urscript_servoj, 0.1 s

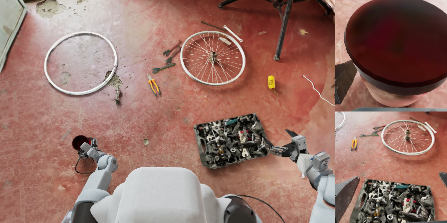R joints -133 51 110 121 51 -33 -52, 304 -461 533, 76 29 -58, 37 -93 3, 101. L joints 80 -64 -16 -78 -55 -17 -52, 332 522 63, 45 71 -54, 84 -54 1, 99. Camera 66 -6 1440, 34 0 -94, 2 -100 1
servoj([-2.3188, 0.8861, 1.9253, 2.1191, 0.8944, -0.5846, -0.9001]) # right
rq_move(0) # right
servoj([1.3896, -1.1122, -0.2823, -1.3680, -0.9583, -0.3014, -0.9088]) # left
rq_move(5) # left

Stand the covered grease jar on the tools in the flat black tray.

servoj([1.3890, -1.1092, -0.2848, -1.3656, -0.9617, -0.3016, -0.9046]) # left
rq_move(107) # left
